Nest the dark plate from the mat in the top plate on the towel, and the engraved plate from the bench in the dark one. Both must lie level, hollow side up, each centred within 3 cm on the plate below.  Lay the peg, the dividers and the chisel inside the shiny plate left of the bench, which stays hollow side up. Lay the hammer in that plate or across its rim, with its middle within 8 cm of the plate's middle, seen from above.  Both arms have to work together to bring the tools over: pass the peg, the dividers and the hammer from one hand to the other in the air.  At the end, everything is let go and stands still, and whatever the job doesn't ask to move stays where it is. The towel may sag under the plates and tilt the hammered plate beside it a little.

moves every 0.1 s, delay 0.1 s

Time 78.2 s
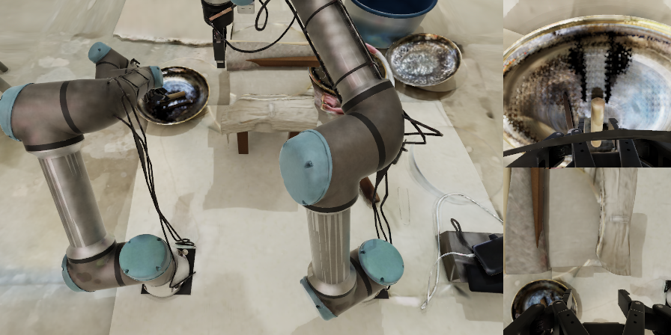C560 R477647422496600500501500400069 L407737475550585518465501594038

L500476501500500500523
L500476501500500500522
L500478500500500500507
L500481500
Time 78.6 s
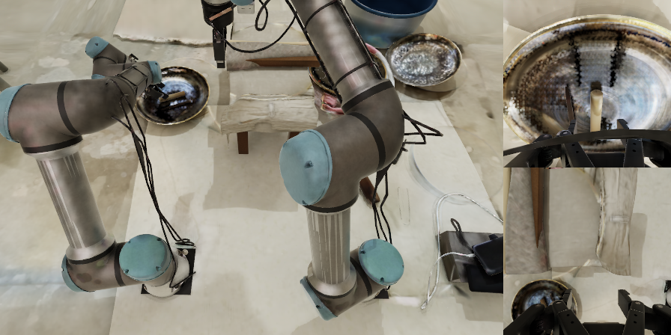C560 R477647422496600500501500400069 L407732475550585518465501594061

L500485500
L500490501
L500493501
L500495501
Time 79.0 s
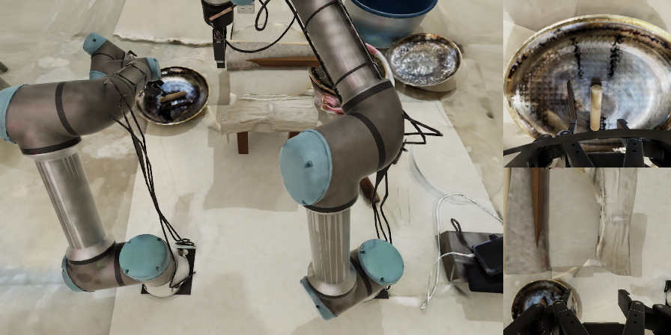C560 R477647422496600500501500400069 L407729475550585518465501594061

L500496501
L500496500
L500496500
L500497500
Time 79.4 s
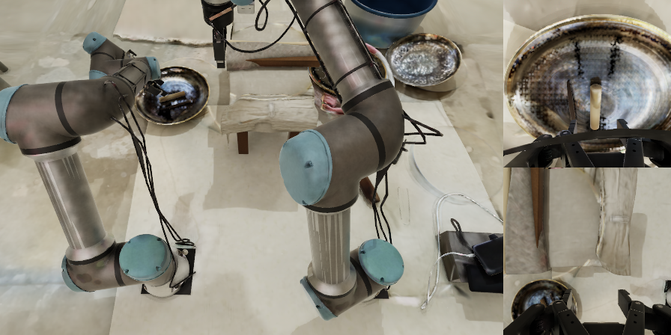C560 R477647422496600500501500400069 L407729475550585518465501594061

hold
hold
hold
hold
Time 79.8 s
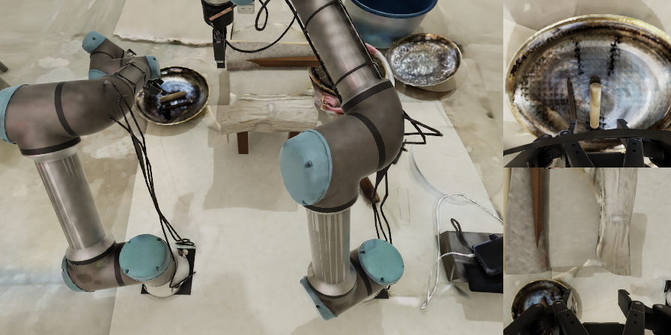C560 R477647422496600500501500400069 L407728475550585518465501594061

hold
R506501502500501500500
R525504507500506500500
R553509513500512500500
R586517518500521500500
R617525518499528500500
R599522513499524500500
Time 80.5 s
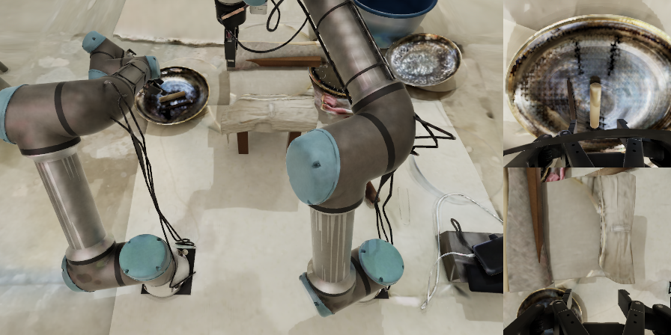C560 R488649425496600500492500400069 L407728475550585518465501594061

R616528506499528499500
R628535496499532499500
R604530494499526499500
R616537483499530499500
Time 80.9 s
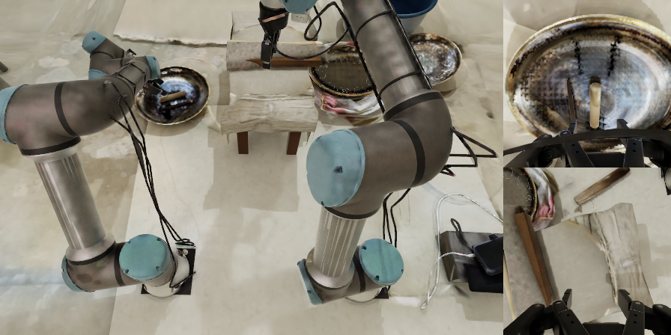C560 R516655429497600500469499405069 L407728475550585518465501594061

R619543472499532499500
R594536475500526500500
R595540466500527500500
R587541462500526500500
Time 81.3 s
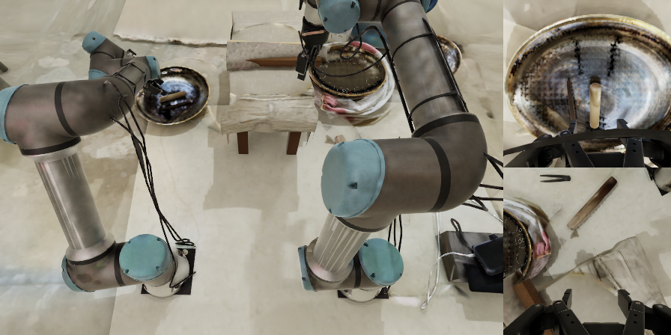C560 R545665424497600501445499417069 L407728475550585518465501594061

R579540460499525500500
R563534466499520500500
R542524475499514500500
R524515485500508500500
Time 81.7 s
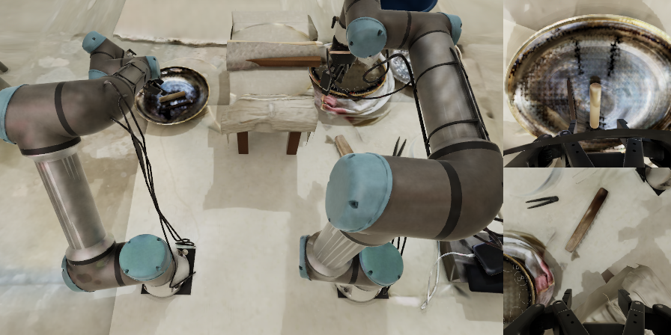C560 R563674416497600501430499429069 L407728475550585518465501594061

R513508492500505499500
R506504496
R503502498
R501501499
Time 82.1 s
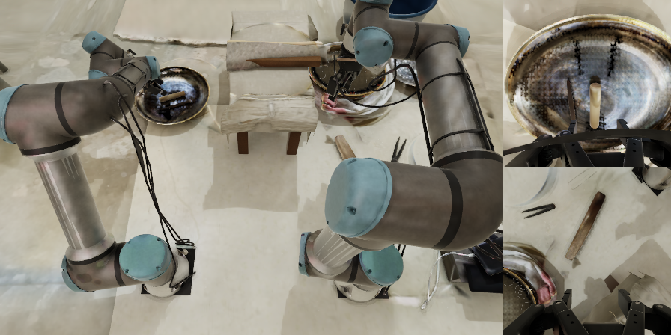C560 R566676414498600501427499431069 L407728475550585518465501594061

R501501500
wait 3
R506506503500502501500
R523522508500510500500
R549545514499522500500
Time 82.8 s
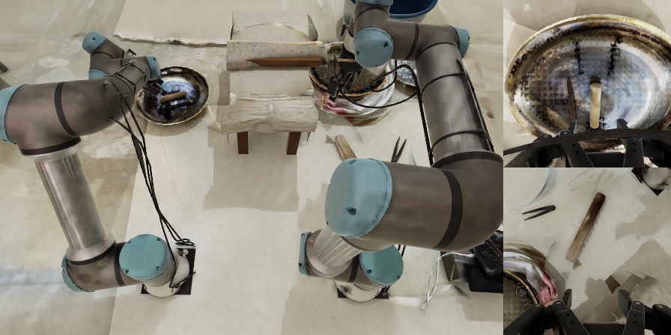C560 R567676414498600501426499432069 L407728475550585518465501594061

R580572517499537500500
R609597513499550500500
R592582508499542500500
R606596496499550500500
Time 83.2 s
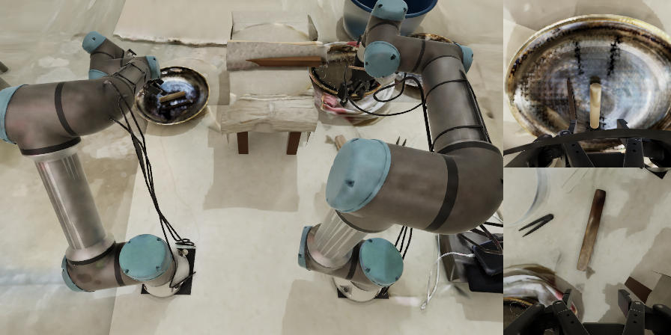C560 R583691419499600501411499454069 L407728475550585518465501594061

R577571493499537500500
R591585480499545500500
R600595466499551500500
R581578469499542500500
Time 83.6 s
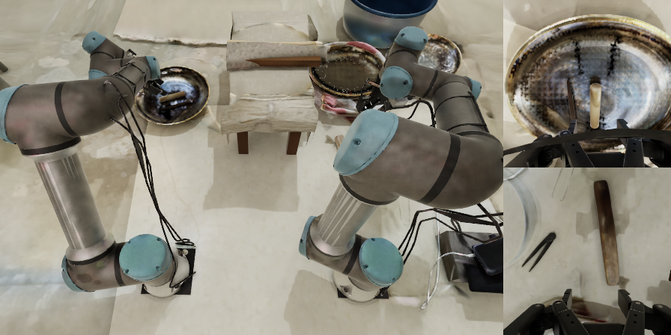C560 R606711418499600501401499489069 L407728475550585518465501594061

R583584457499546499500
R576581450499546499500
R569575448499544499500
R554561454500536500500
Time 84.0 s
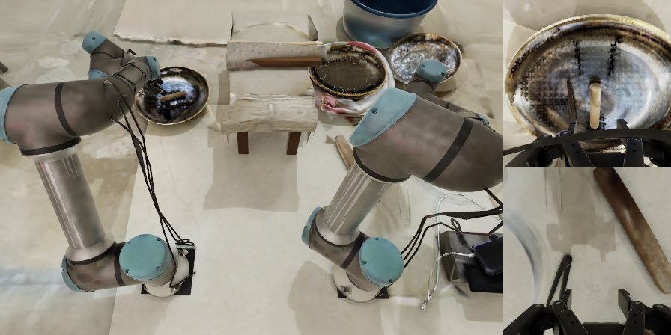C560 R627731410500600500404500528069 L407728475550585518465501594061

R535541467500525500500
R520525479500515500500
R510513489500508500500
R504507495500504500500
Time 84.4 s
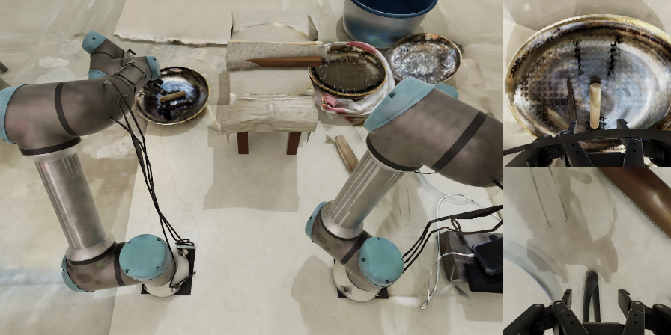C560 R638743401500600500413500550069 L407728475550585518465501594061

R502504498
R501502499
hold
hold
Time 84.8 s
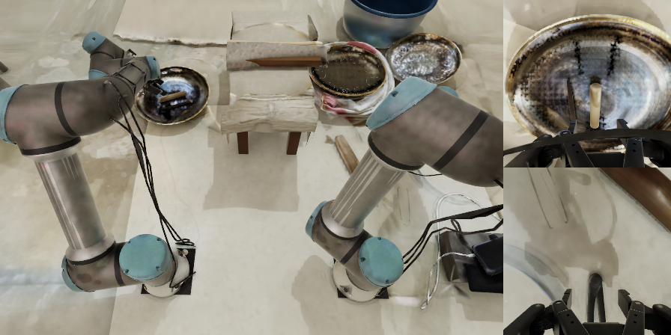C560 R638744400501600500415500552069 L407728475550585518465501594061

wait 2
R499502502
R499505504
R499508504
R499509505500499500500
R500510504
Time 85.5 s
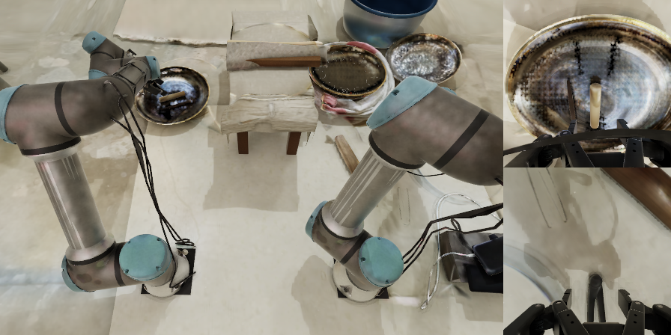C560 R638745401500600500415500552069 L407728475550585518465501594061

R500510503
R500509502
R500509501
R499507500500500500460
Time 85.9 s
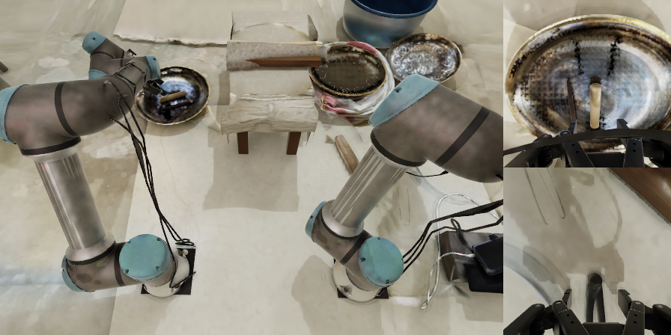C560 R638748401500600500414500552069 L407728475550585518465501594061

R499504500500500500460
R499502500500500500460
hold
R500500500500500500460
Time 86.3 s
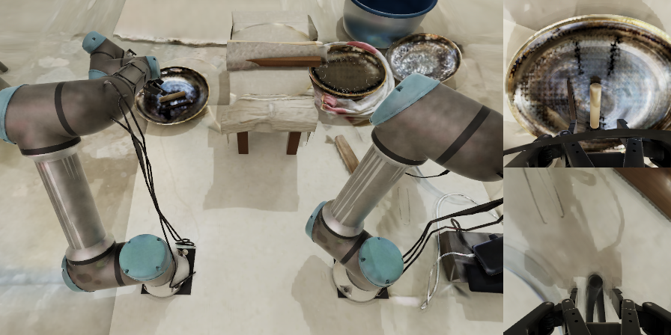C560 R638749401500600500414500552036 L407728475550585518465501594061

R500500500500500500463
R500500500500500500470
R500500500500500500471
R500497500500500500478
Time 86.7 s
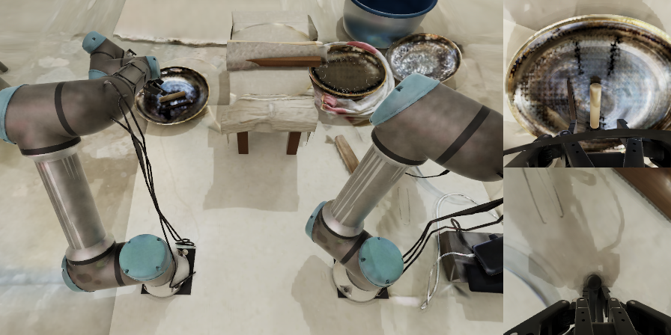C560 R638749402500600500414500552022 L407728475550585518465501594061

R500494500500500500478
R500489500500500500478
R500483500
R501479501500500500483
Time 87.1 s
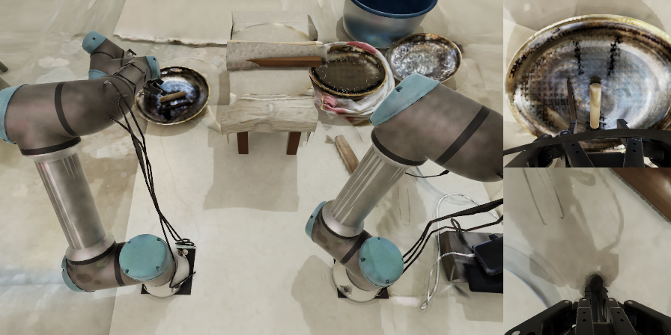C560 R638748401500600500414500552016 L407728475550585518465501594061

R501477501500500500484
R501478501500500500484
R501480501500500500484
R501485501
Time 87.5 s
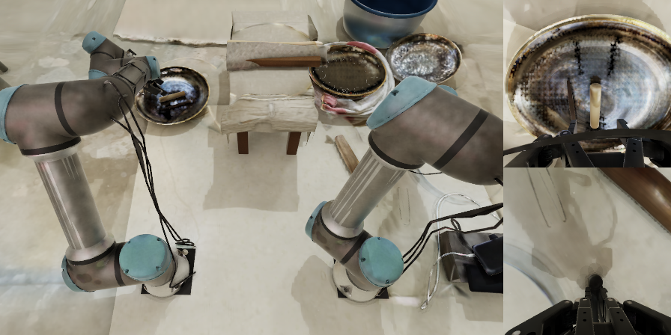C560 R638743401500600499414500552015 L407728475550585518465501594061

R501490501
R501493501
R501495501
R501496501
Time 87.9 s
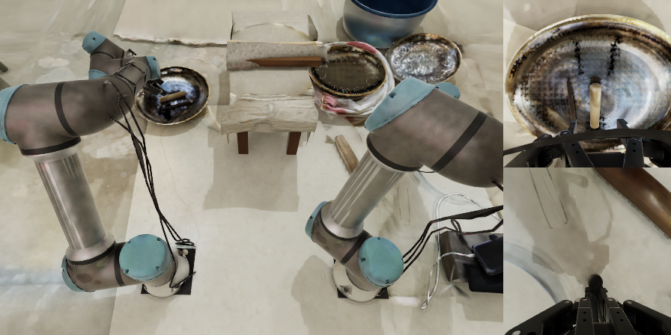C560 R638741401500600499414500552015 L407728475550585518465501594061

R501497501
R501498501
hold
hold
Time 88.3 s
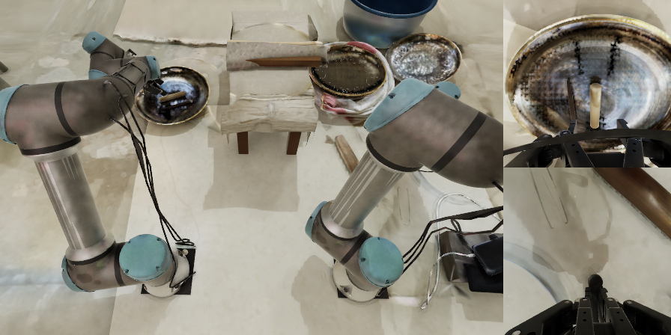C560 R638740401500600500414500552015 L407728475550585518465501594061

L509489497500502500500
L533461488500505501500
L566422470500511501500
L599383445500517501500
L586398449500515501500
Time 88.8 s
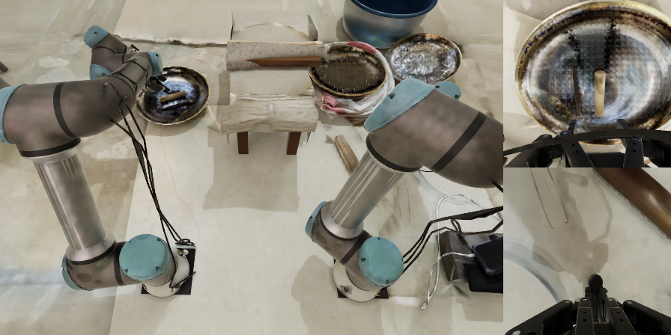C560 R638740402500600500414500552015 L417716472550585515470501595061

L564424459500511501500
L573411440500514501500
L584395415500517501500
L571410424500515501500
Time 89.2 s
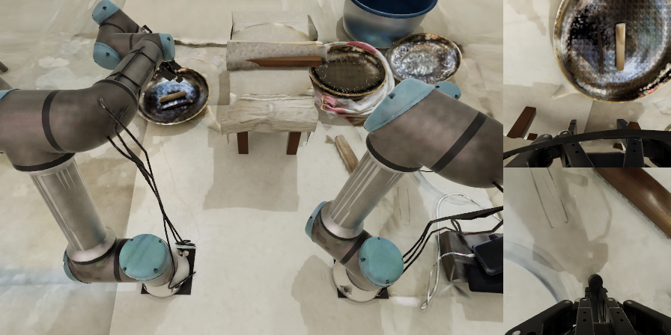C560 R638740402500600500414500552015 L437693459551586509482500598061

L552433440500511501500
L551430428500512501500
L548430420500513501500
L543436422500512501500
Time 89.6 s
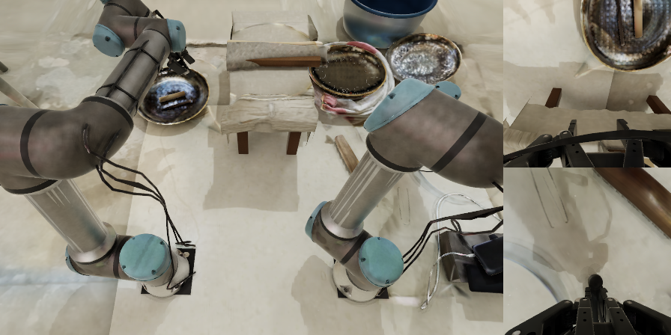C560 R638740402500600500414500552015 L451676445551586504492500600061

L531452440500509501500
L519471461500506501500
L510485478499503501500
L505494489
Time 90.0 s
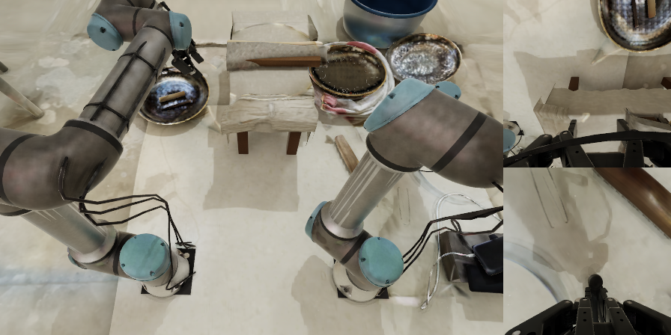C560 R638740402500600500414500552015 L460662429551586500500500600061

L502498495
L501499498
hold
hold
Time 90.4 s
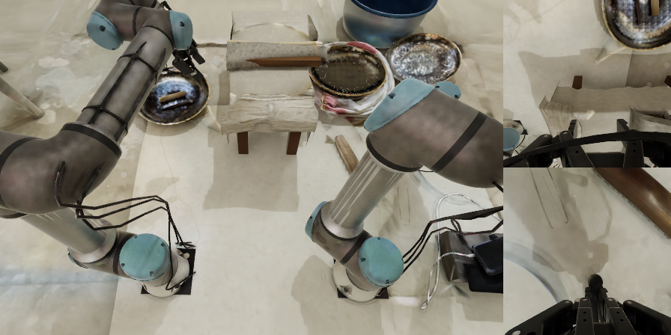C560 R638740402500600500414500552015 L460662428550587499501501600061

R496495501500498500490
R485481505501492500490
R468460509501483500490
R447434513501473500490
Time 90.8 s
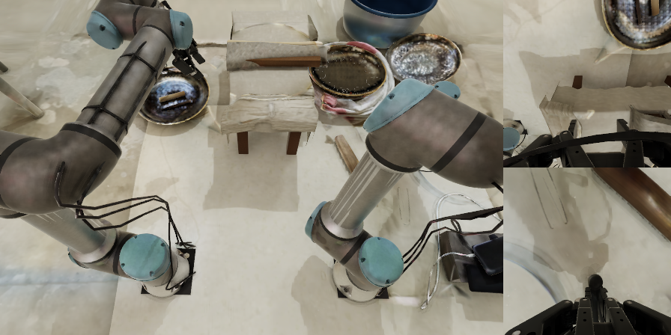C560 R637739402500600499413500550015 L460662428550587499501501600061

R425410512501463500490
R405391505501455500490
R421411501501464500490
R409403489501460500490
